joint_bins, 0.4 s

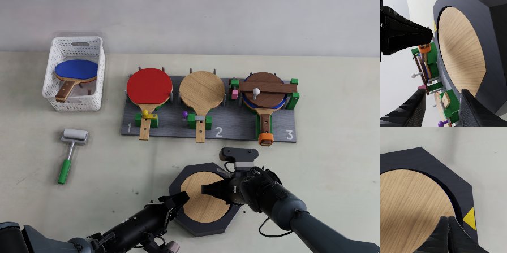R joints 32 93 -46 1 29 28, 281 -133 80, 29 18 -94, 6 -98 -17, 0. L joints -57 107 -25 -10 -55 103, 243 -14 98, 63 -69 -37, -8 41 -91, 36. Camera -2 -50 946, 46 2 -89, 4 -100 0

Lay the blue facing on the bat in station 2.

128 128 128 128 128 128 0 123 127 129 123 129 131 95
